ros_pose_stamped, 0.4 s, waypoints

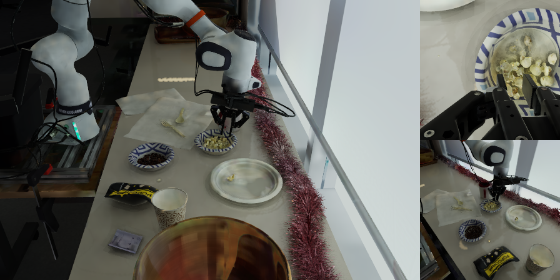R 552 -158 68, -14 2 -99, -97 20 14, 25. Camera 463 -1282 738, 2 85 -53, 100 -3 0
pose: {position: {x: 0.5524, y: -0.1581, z: 0.0684}, orientation: {x: 0.632, y: -0.772, z: -0.053, w: 0.047}}
gripper: {position: 0.0246}

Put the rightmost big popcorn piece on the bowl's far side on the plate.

pose: {position: {x: 0.5515, y: -0.1568, z: 0.0338}, orientation: {x: 0.635, y: -0.769, z: -0.053, w: 0.047}}
gripper: {position: 0.0249}
